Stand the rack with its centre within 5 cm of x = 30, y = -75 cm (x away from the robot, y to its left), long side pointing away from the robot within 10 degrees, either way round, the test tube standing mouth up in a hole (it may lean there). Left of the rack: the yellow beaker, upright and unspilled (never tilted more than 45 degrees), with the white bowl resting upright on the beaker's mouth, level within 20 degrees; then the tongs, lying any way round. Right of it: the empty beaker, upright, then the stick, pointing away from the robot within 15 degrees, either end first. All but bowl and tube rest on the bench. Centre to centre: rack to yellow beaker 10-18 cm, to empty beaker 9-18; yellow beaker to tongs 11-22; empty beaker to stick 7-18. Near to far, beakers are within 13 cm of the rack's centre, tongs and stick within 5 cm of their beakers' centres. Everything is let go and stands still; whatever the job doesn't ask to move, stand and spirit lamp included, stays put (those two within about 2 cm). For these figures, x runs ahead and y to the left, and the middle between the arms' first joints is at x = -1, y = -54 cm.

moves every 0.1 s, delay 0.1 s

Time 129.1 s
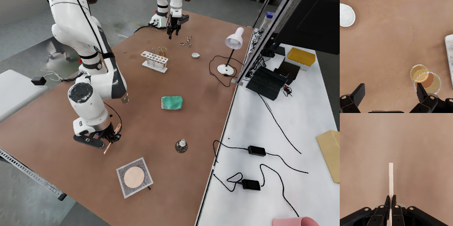C554 R439671330499600500404499527007e407541425 L519648553500600501436500423090e512534663

R507496533500489499494
R508496533500489499494
R508496533499488500494
R508496533499488500494
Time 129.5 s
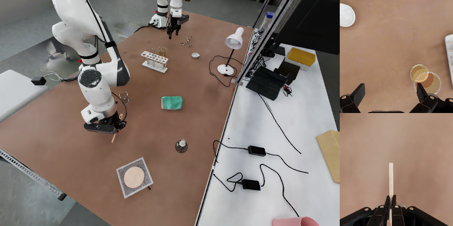C554 R443669344500600501400500510007e403535433 L519648553500600501436500423090e512534663

R508496533500489500494
R507495532500489500494
R508495532500489500494
R509496533499489499494
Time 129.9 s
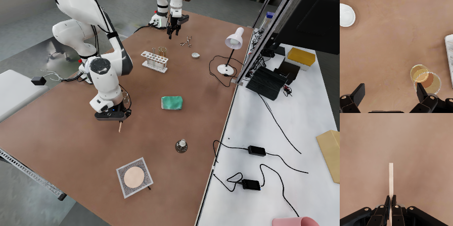C554 R446667358499600501400499493007e399530441 L519648553500600501436500423090e512534663

R508496533499489499494
R508496533500489499494
R508496533500489500494
R508496532500489500494
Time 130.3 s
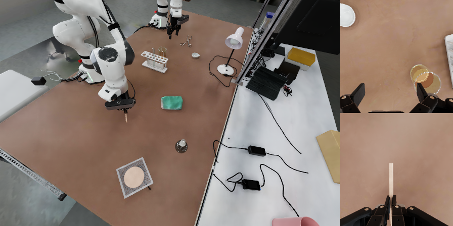C554 R450666374500600501403500474007e394526449 L519648553500600501436500423090e512534663

R508496533499489500494
R509495533500488499494
R508496532500488499494
R508497532500489500494
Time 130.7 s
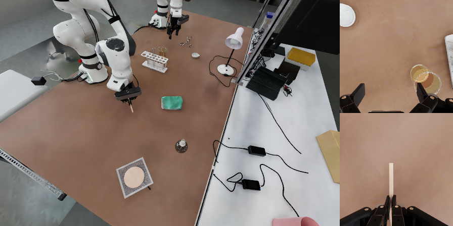C554 R454664387500600500409500459007e390524454 L519648553500600501436500423090e512534663

R508499533499489500494
R508502534499489500494
R507504533500489499494
R507507531500489499494
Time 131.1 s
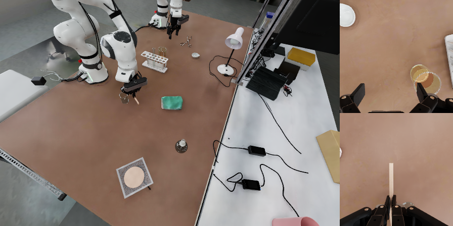C554 R457665403499600500418499443007e387523459 L519648553500600501436500423090e512534663

R508508531500489499494
R507510533500489500494
R507510533500489500494
R507511531500489499494
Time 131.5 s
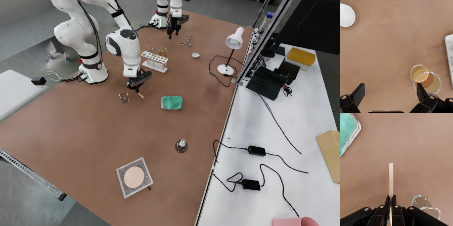C554 R460668415499600500428499431007e387522461 L519648553500600501436500423090e512534663

R506512531500489499494
R506513531500489499494
R507514531500489499494
R507515530500490500494
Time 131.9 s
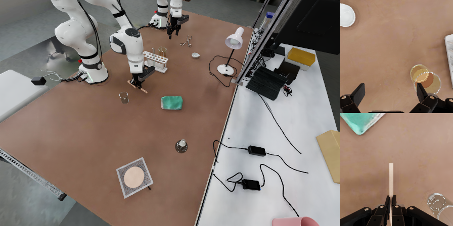C554 R462673428500600500441499420007e389523463 L519648553500600501436500423090e512534663

R506516530501490500494
R507516529500492499494
R506515526500494499494
R504511517500497500494
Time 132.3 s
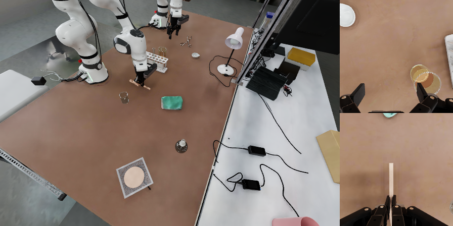C554 R464680441500600500452500412007e394524463 L519648553500600501436500423090e512534663

R504509512500498500494
R504508510
R504509512
R503508510
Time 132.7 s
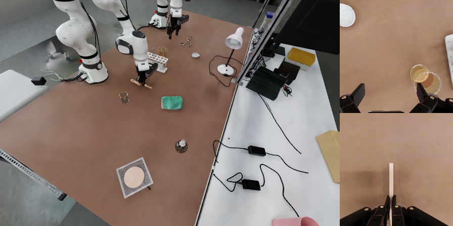C554 R465683447499600500455500411007e398525463 L519648553500600501436500423090e512534663

R503506506
R503506504500499500494
R502507502
R502507500
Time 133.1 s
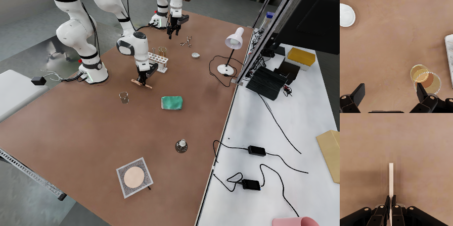C554 R466686449499600500455500410007e402526463 L519648553500600501436500423090e512534663

R502508500
R502506500
R502503500
R502501499
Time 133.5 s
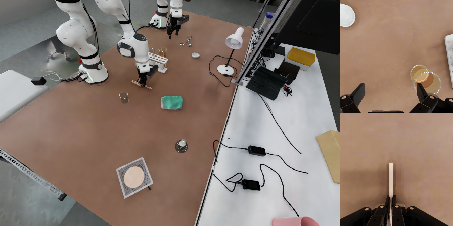C554 R466689450499600500455500410007e404527462 L519648553500600501436500423090e512534663

R502500499
hold
R502500500500500499523
R502499500500500499523
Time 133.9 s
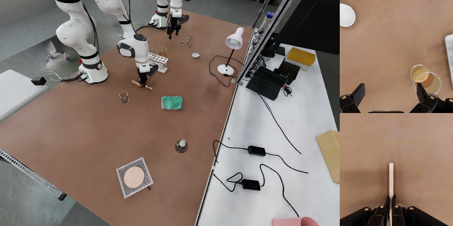C554 R466689450500600500455500411007e404527462 L519648553500600501436500423090e512534663

R500499500500500500522
R499500500500500500512
hold
hold
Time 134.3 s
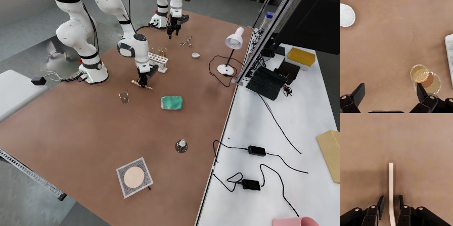C554 R466689450500600500455500411030e404527462 L519648553500600501436500423090e512534663

hold
R500487499
R499475498
R489466489500507501540
R481468481501512501540
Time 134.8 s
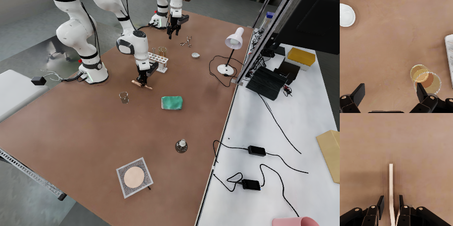C554 R465680448500600500451500413032e395524465 L519648553500600501436500423090e512534663

R478477476500513500540
R480482478500512500539
R479487479500511500529
R479488475500511500519
